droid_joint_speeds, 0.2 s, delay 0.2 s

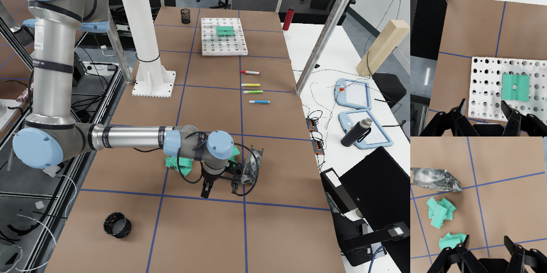R joints 89 -97 101 -99 136 6, 417 -812 216, -9 3 -100, -20 -98 -1, 88. L joints -91 -87 -96 -87 -132 -9, 467 848 237, 0 6 -100, 13 -99 -6, 88. Camera 419 -1140 1004, -3 57 -82, 100 7 1

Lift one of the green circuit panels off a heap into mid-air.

[-0.41, 0.07, 0.08, 0.22, -0.22, 0.91, 0.00, 0.00, 0.00, 0.00, 0.00, 0.00, 0.00, 0.00]
